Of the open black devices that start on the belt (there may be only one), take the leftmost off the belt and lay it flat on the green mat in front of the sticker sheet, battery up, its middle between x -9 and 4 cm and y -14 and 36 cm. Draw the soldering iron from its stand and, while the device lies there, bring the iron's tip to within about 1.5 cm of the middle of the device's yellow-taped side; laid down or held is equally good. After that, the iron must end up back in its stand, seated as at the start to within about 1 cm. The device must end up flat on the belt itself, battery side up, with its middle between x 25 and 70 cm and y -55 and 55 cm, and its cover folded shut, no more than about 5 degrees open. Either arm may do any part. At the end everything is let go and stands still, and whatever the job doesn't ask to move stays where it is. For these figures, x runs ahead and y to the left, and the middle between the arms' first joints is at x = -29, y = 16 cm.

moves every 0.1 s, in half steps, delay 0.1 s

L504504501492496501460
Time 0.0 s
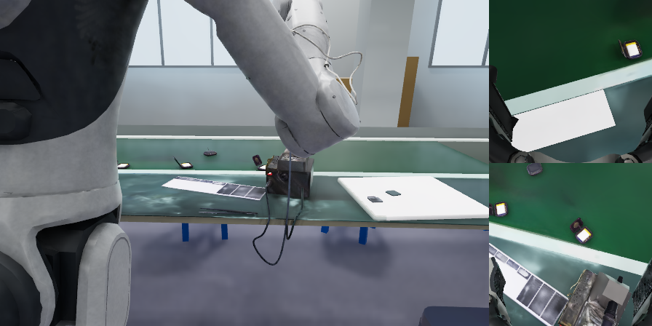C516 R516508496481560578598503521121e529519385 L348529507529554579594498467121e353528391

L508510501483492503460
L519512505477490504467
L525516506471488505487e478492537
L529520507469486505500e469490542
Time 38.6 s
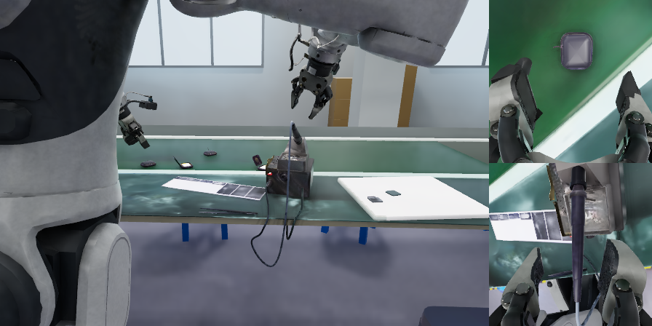C516 R537528463483588544582537457053e549482358 L411565528534589530567500426073e342483451

hold
hold
hold
hold
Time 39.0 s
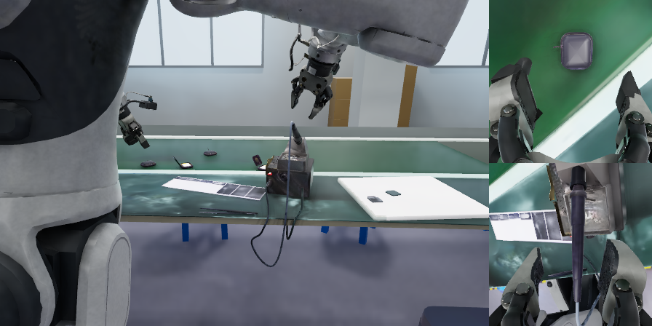C516 R537528463483588544582537457053e549482358 L411565528534589530567500426073e342483451

done
